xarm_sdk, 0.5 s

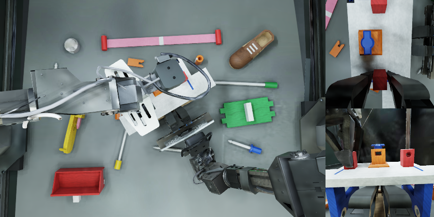R 92 -9 70, 86 49 12, 50 -86 -4, 0. L 82 50 116, 8 -16 -98, -87 -49 1, 20. Camera 24 -4 714, 7 0 -100, 0 -100 -1
right.set_servo_cartesian([92.3, -8.7, 70.4, -18.6, -82.6, -131.4])
right.set_gripper_position(0)
left.set_servo_cartesian([82.4, 50.3, 115.6, 179.4, -10.2, -60.4])
left.set_gripper_position(269)

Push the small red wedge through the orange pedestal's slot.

right.set_servo_cartesian([37.3, -31.8, 72.8, -23.7, -83.1, -124.2])
left.set_servo_cartesian([79.8, 61.0, 96.3, 180.2, -7.0, -60.4])
left.set_gripper_position(0)
